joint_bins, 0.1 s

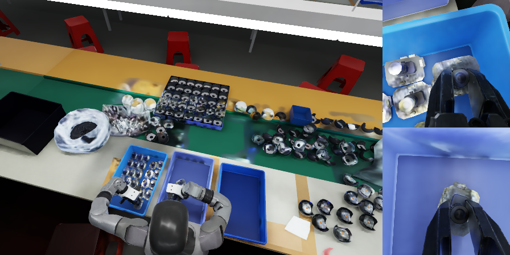R joints -57 -28 50 -20 33 77 30, 222 25 60, 2 48 -88, 100 -9 -3, 15. L joints -42 80 -60 24 -28 -43 -82, 185 217 61, -28 -51 -82, -88 47 1, 15. Camera -130 -46 1120, 62 0 -79, 5 -100 3

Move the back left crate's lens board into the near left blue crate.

129 128 129 128 128 127 127 0 128 127 127 129 129 127 129 0
